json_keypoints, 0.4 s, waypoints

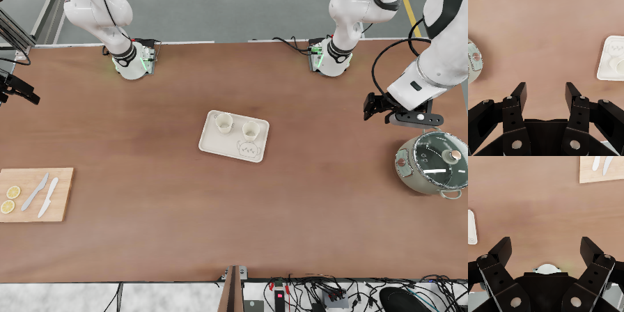R 503 -565 488, -3 2 -100, -9 -100 -2, 88. L 544 417 450, -5 1 -100, -18 -98 0, 54. Camera 862 20 1039, -33 -1 -94, 0 100 -1
{"right": {"points": [506.8, -567.6, 607.7, 507.7, -511.6, 488.6, 498.3, -619.2, 486.9]}, "left": {"points": [550.4, 415.5, 569.5, 537.2, 380.8, 449.6, 550.5, 453.2, 449.8]}}

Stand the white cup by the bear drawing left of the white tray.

{"left": {"points": [498.8, 275.6, 480.8, 494.2, 254.5, 358.7, 496.1, 316.2, 363.7]}}
